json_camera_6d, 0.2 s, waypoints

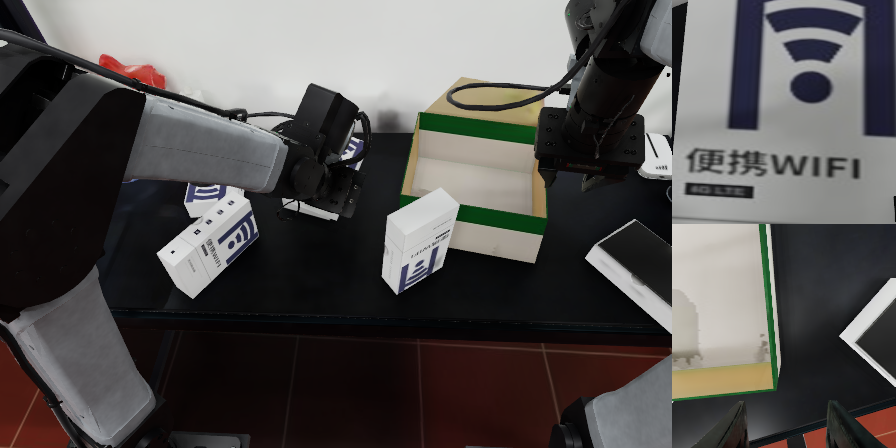R 286 -55 546, 17 47 87, 95 16 -28, 40. L -26 -63 693, 7 -3 100, 95 31 -6, 87. Camera 555, -3 -62 -78
{"right": {"position": [0.286, -0.055, 0.546], "rotation": [0.270, -0.870, 0.412, 0.947, 0.162, -0.277], "gripper": 0.040}, "left": {"position": [-0.026, -0.063, 0.693], "rotation": [0.308, -0.950, -0.055, 0.949, 0.311, -0.057], "gripper": 0.087}}

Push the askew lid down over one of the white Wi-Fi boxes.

{"right": {"position": [0.286, -0.055, 0.546], "rotation": [0.270, -0.870, 0.413, 0.947, 0.162, -0.277], "gripper": 0.040}, "left": {"position": [-0.034, -0.072, 0.691], "rotation": [0.306, -0.949, -0.077, 0.950, 0.310, -0.037], "gripper": 0.047}}
